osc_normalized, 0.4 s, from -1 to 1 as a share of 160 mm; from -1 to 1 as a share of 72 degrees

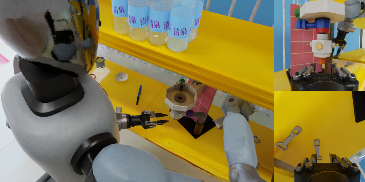R 673 -217 73, 51 -12 -85, 41 90 12, 33. L 427 51 103, 84 -54 2, -54 -84 -1, 33. Camera -61 -361 924, 42 56 -71, 80 -60 0

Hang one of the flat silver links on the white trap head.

[0.067, -0.063, -0.071, -0.065, 0.036, 0.005, 0.37, 0.000, 0.000, 0.000, 0.000, 0.000, 0.000, 0.35]
